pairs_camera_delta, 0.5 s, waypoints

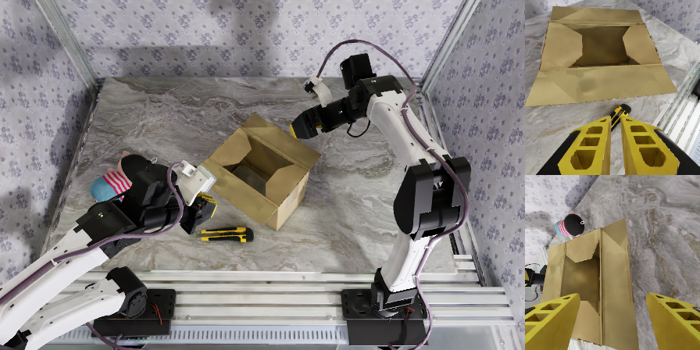R 97 -120 880, -72 21 66, 58 -34 74, 70. L -119 61 797, 60 -9 80, 70 54 -47, 8. Camera 923, 0 -51 -86

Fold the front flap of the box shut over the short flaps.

R: position x=+0 y=+14 z=+47 rotation rx=-18.7 ry=-8.1 rz=-5.3 grip=+13 | L: position x=+8 y=+40 z=+49 rotation rx=+14.5 ry=-1.4 rz=-7.5 grip=-5
